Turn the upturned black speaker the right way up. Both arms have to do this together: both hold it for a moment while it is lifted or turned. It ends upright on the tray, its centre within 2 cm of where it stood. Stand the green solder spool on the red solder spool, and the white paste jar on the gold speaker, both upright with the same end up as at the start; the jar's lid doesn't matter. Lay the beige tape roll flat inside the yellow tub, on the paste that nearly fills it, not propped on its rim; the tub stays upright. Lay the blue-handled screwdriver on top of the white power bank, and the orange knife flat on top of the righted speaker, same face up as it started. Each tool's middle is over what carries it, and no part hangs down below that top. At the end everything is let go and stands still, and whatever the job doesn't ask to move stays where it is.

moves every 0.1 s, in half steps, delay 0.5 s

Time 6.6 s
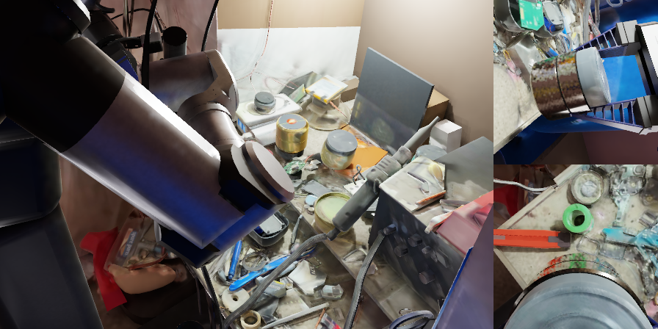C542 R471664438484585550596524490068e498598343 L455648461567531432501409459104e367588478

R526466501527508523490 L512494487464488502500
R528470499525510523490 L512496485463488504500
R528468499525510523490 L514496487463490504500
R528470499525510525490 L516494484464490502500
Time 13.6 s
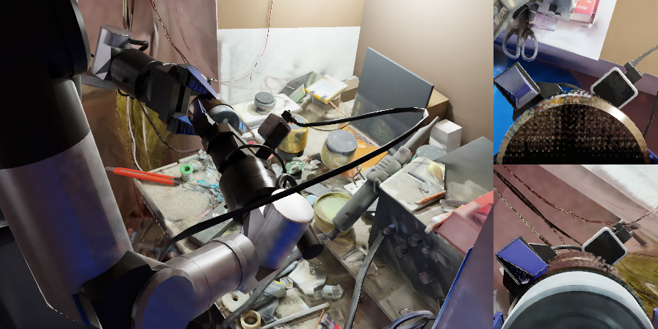C542 R486636438469492595550583524092e472610326 L488636436581506442523405523068e376602466

R515506453
R515512453491504495500e475498473 L494508501512504499490
R517516442481508488500e463494453 L490516501524510501490
R518510448485510490500 L492512499522510501490
R513512459481510488500 L492512497524512501490
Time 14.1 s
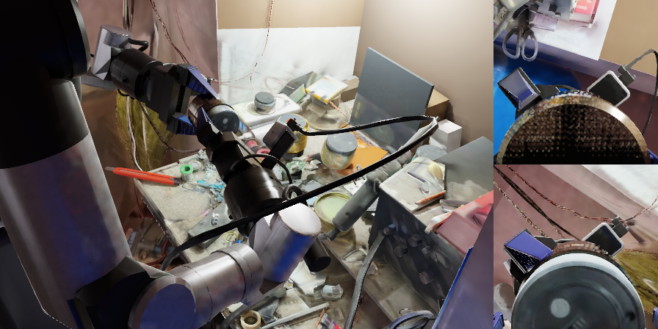C542 R489636429469491595551583524092e472609322 L488636436581506442523405523068e376602467

R511520461472512483500 L486518496532516502490
R509520457468512480500 L486518498534516500490
R507518461470512480500e470474446 L486518496534516500490
R506518462470512480500e469474452 L486518496534516502490
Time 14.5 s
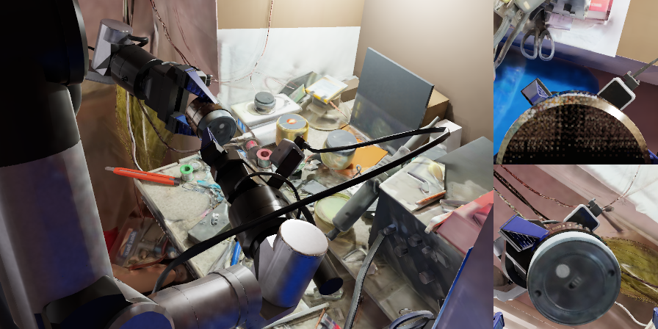C542 R492639419473502596556582514092e468608314 L487639436578513439524404510068e376600470

R508516463472514481500 L488516497534516500490
R508516463472514481500 L487518494534518500490
R504518462470512482500 L487518494534518502490
R504516462470512482500 L488516497534516500490
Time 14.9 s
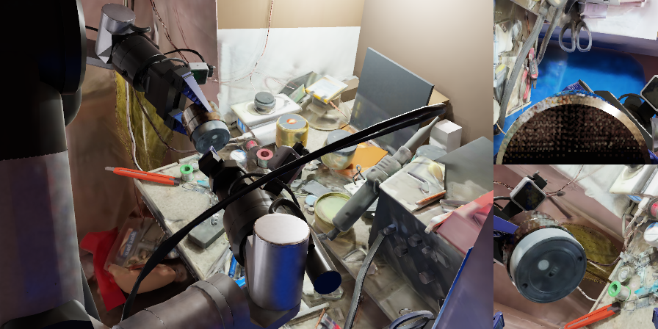C542 R494644411483526595566574491092e463603302 L484643436571530436526405484068e376595477

R504516464470512480500 L486516496534516500490e509476523
R504516464470512480500 L484518496534516500490
R502516464470512482500 L489516495534518500490
R504518464472512483500 L489516495534518500490
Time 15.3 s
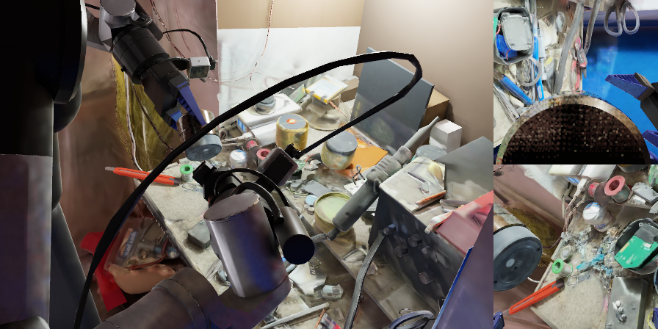C542 R497649404496546589573562471092e459598295 L481647436564545437524411461068e378590483

R504518464472514483500 L489516495534518500490
R505522460469516486500 L485518494534516500490
R503524458469516486500 L486516496534516500490
R504532452469518488460 L487516492532518500490
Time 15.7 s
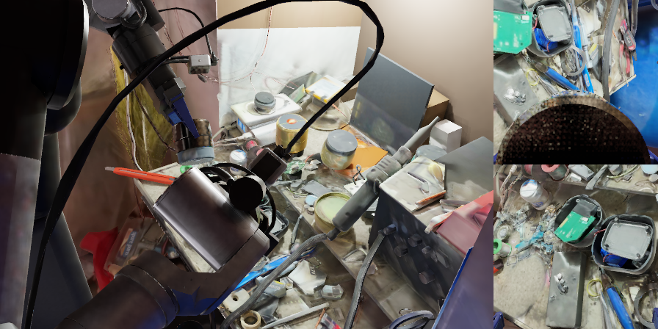C542 R499654394514567573576540449092e452596293 L478652437556563445519426435068e380584488

R502540446470520495460 L489516493532518500490
R502544446478520501460 L489516493528514501490
R503550444481520506460 L491512491524512501490
R502546446483520506469 L493510491520512500490
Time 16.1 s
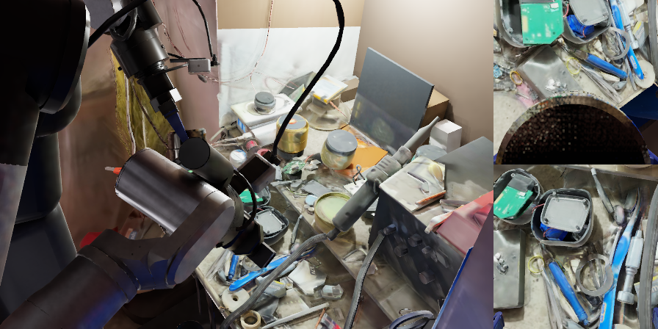C542 R502658385531578554574516434092e443599297 L474657438549576458511447416068e384583490

R502546448487520509485 L495512491520512500490
R502550446490520513500e510502497 L495516495522512499490
R503552440490522515500e519502494 L493516493522512499490
R504530462493512507500 L489526493526514501490
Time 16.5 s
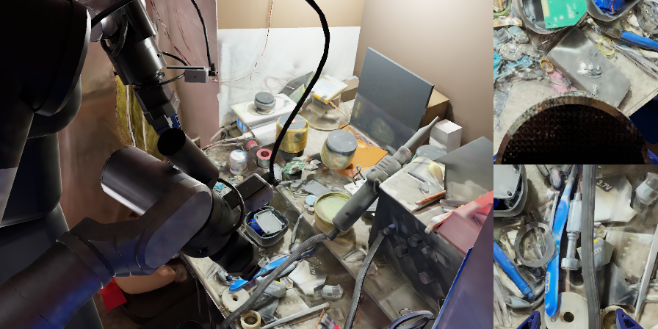C542 R503667374538586535564503423032e437601303 L472661438544585471503467406068e386586488

R501510488 L489534493530516501490
L491552493522512501490
L493568495512506501490
L492558497506504503490
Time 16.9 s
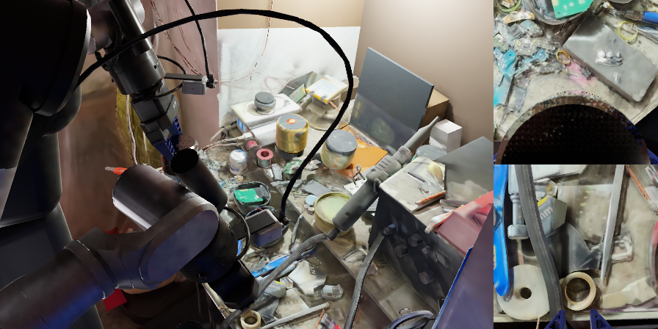C542 R504677364535591522552501414017e436602304 L470664438542589482495483402068e389591485

L496550496
Re511498491 L502550498e493520475
Re511498491 L498540498e491518477
L500524500
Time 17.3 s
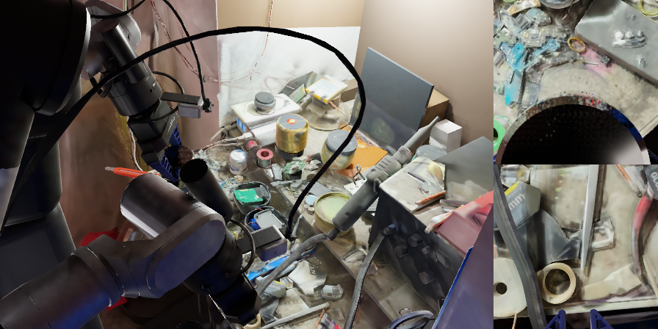C542 R504678362535591521550501414017e437602304 L469672438541591493487498401068e392596481

L504508498500500498525
L498506500502498500525
L496506500502500500522
hold
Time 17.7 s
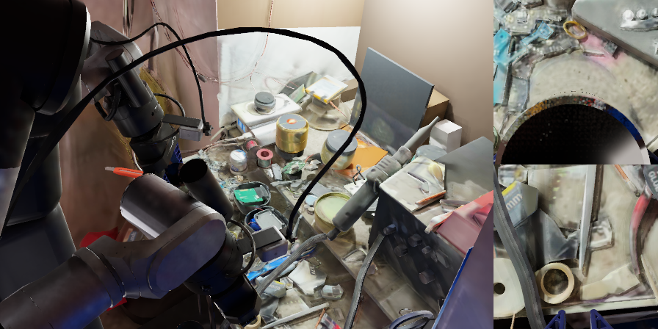C542 R504678362535591521550500413017e438602303 L468684437539592494486499401068e391599477

hold
hold
hold
L488472501
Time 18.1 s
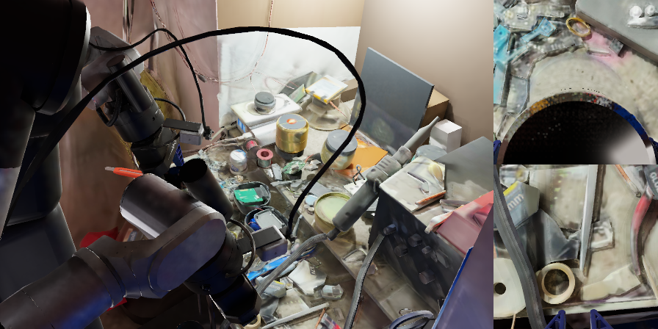C542 R504678362535591521550500414017e438602303 L468684438540591495487500401090e390600476

L475446503
L477440503
L481448522496506496500
L483450542497510492500
L489468539499508492500
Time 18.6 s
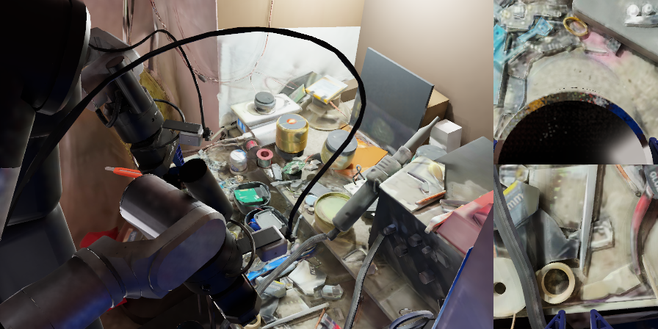C542 R504678362535591521550500414017e438602303 L467683437540592495486501401092e389599477

L497488540497512490460
L500502552497516488460
L498506566499514490467
L498504536498508496487
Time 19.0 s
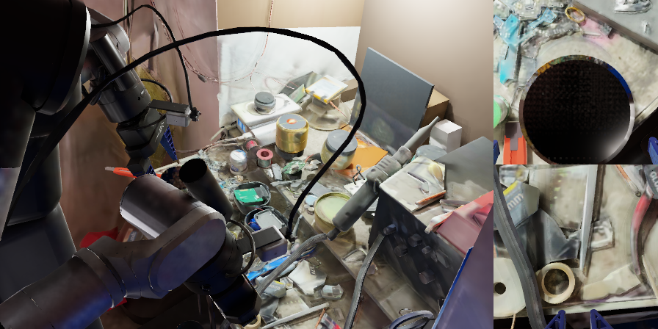C542 R504678362535591521550500414017e438602303 L462672442542590492482500402092e384592483

L503512529500506496500
L506516519499508494500
L501520526500506496500
L502516518500504496500
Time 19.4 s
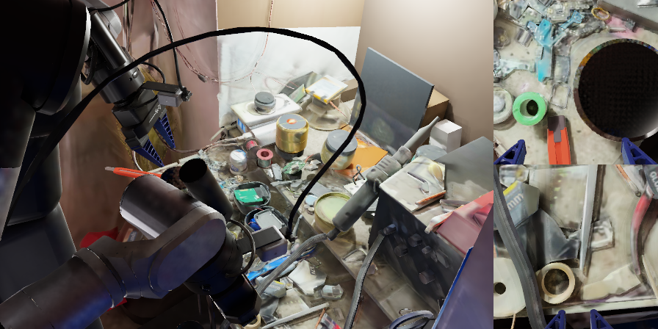C542 R504678362535591521550500414017e438602303 L462671450548587485472499404051e380582489

L502514516500504496500
L500510514
L500508514500504498500
L501508510
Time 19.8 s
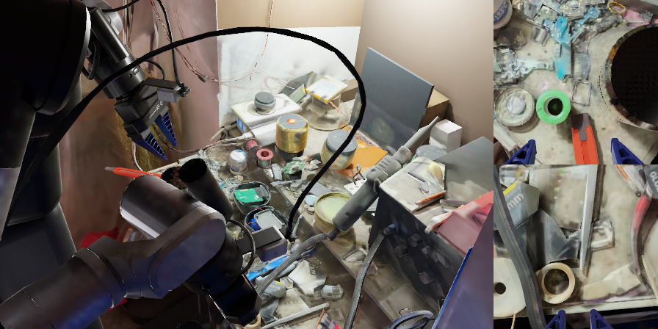C542 R504678362535591521550500414017e438602303 L463674455550585482467499406047e379578492

L501510512500502498500
L501508510498502498500
L501504508
L501502506
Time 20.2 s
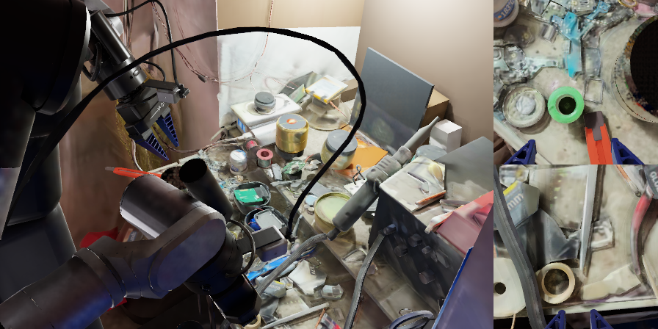C542 R504678362535591521550500414017e438602303 L463676457552583480464500407047e380577492

hold
hold
hold
hold
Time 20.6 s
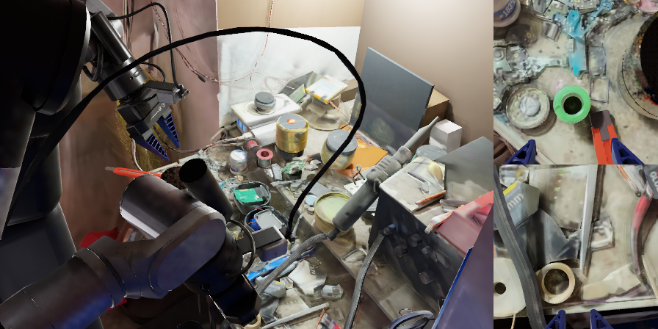C542 R504678362535591521550500414017e438602303 L463678459552583479463500407047e380577493

R505530507 L517524492
R509558511 L532548486
R505548507 L526538487
R505538505 L521532494
R511542509 L523536493
R507536507 L519530492
R504522502e518504500 L512520497
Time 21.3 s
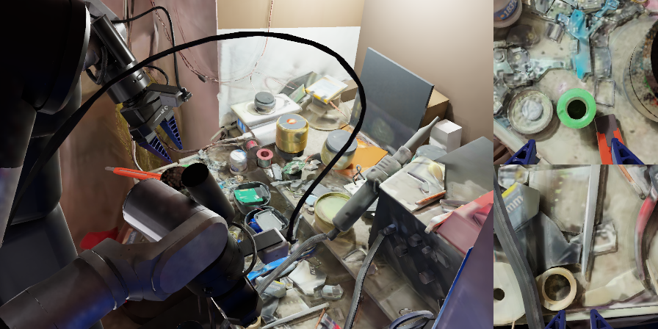C542 R505682363535591521550501414017e439602304 L465681458552583479463500407047e382579492

R502510500498500500483e515500496 L506510499500500500460
R502504500498500500483 L502502498500502500460
R500500500500500500494 L500500498500500500466
L500500500500500500472
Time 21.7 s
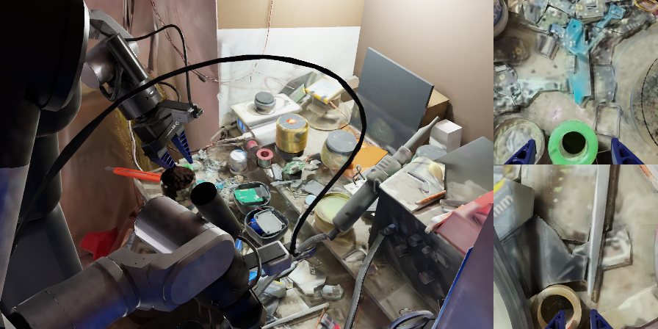C542 R506691365535591521550501413017e441605307 L470689456552583479463500407047e387586489

L500500500500500500472
L500500500500500500472
R503486492 L500470500
R507472489 L500440500
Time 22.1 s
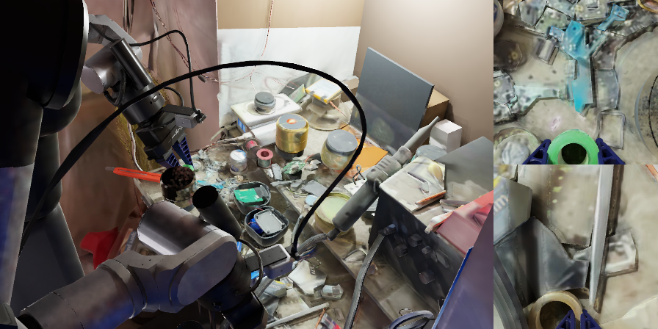C542 R507692365535591521550500413005e443605307 L471690456552583479463500407029e389587488

R509478491 L506452499
R509456495 L534456498500488500490
R509426495 L560446501500474500490
R520426518500506498496 L581440495498474496490
R522444537500512498496 L573456498498476498490
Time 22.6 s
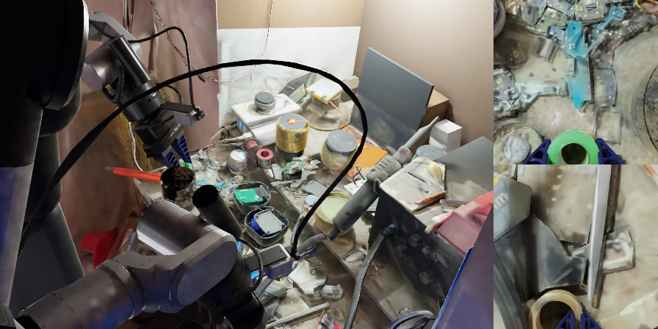C542 R507690364535591521550500413005e443604306 L471685456552583479463500407029e388586489

R520452549502514498496 L570462502500476498490e533536476
R520464557502516498496 L572466500500478498490e539538472
R520476569502520498496 L574472501500478498490
R520482573502520500496e551526564 L576476505500478498490
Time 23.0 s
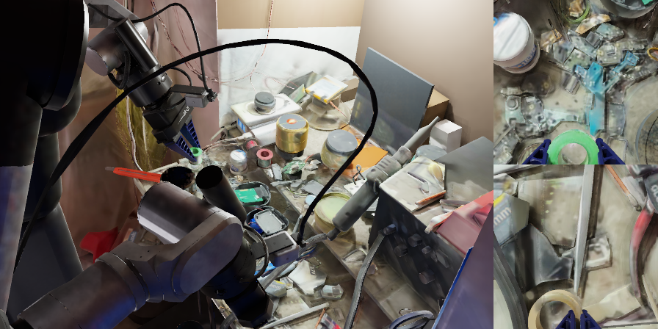C542 R509679363535592519548500412005e445605306 L480676457553583487476500403029e390587489

R520484571500520500496e564518558 L574484503500478498490
R524482569498518498496 L576490505500480498490
R520482573500518500496 L574494505500482500490
R524484569502520500496e554504569 L546494505500490500490
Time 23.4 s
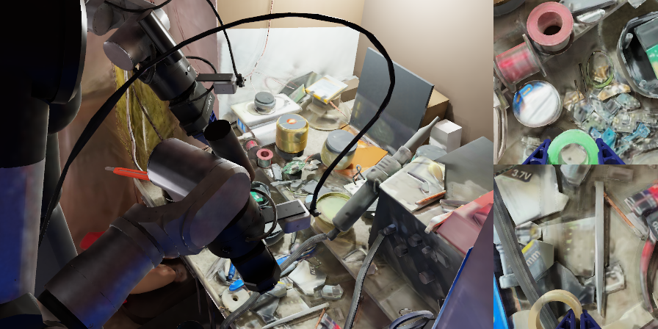C542 R513672374538591515536500407005e450609316 L494670457555583496493500400029e398593484

R528486568500522500496e565496564 L516496502
R531488564498520500496
R539492561500518500496
R548498552500520500496e557480561
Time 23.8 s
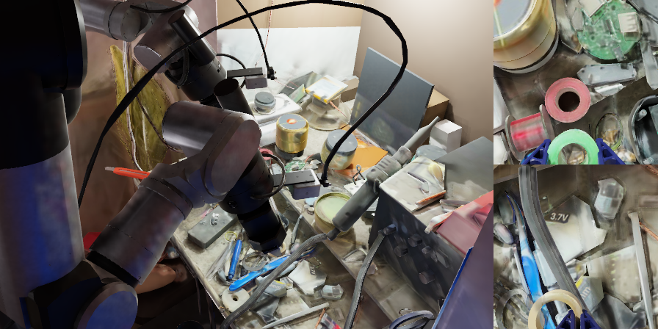C542 R517668388540591509522500402005e459613330 L508668457555583504507500400029e409598479

R549498544500520500496e563476550
R533498530498510498496
R527500523500510500496
R528502521500510500496e542480521
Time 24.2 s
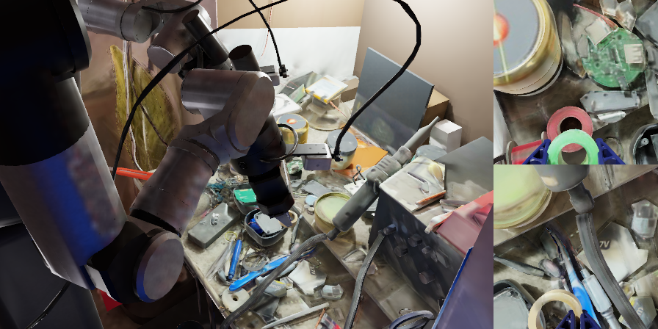C542 R522666400540591504509500400005e468612343 L510667457556583504508500400029e413598477

R530500522500510500496e549476516
R527500513498506498496
R518500514500506498496
R513500512
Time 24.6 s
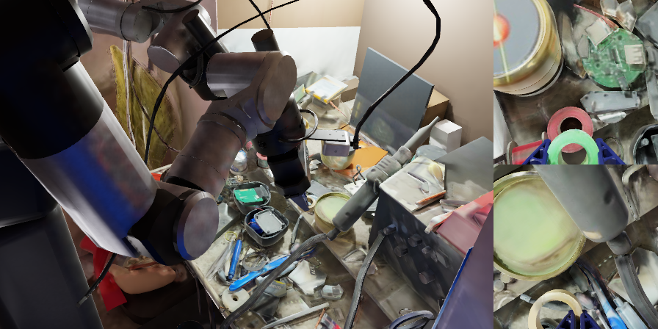C542 R530666408540591499497500400005e477608352 L510667458556583504508500400029e413598477

R513500510500504500496e536480502
R511500507e542478499
R515498506498502498496
R511500509
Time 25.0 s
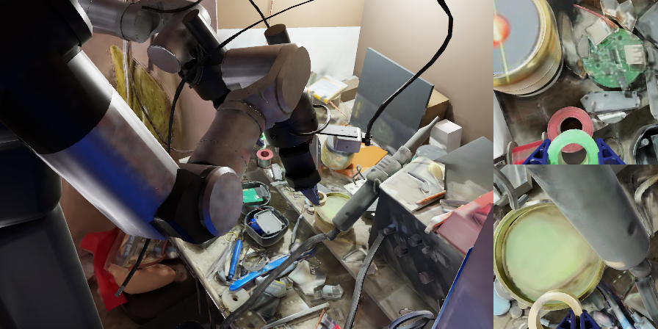C542 R535667412540591496490500400005e485604356 L510667458556583504508500400029e413598477

R509500509500504500496
R505498505e522486501
R504498504e521488496
R506498499
